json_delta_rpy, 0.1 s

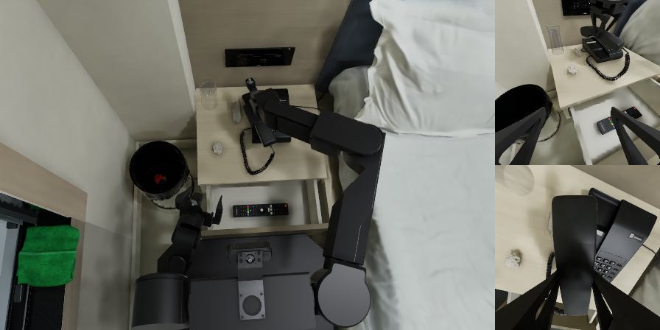R 560 -76 482, 17 2 -99, 34 -94 4, 46. L 308 112 459, 85 -31 -42, -34 -94 1, 99. Camera 50 38 1548, 31 -6 -95, -6 -100 4

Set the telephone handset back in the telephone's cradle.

{"right": {"position": {"x": 5.9, "y": -2.3, "z": 0.3}, "rotation": {"roll": 0.4, "pitch": -0.1, "yaw": -3.8}, "grip": 0.30}, "left": {"grip": 1.00}}
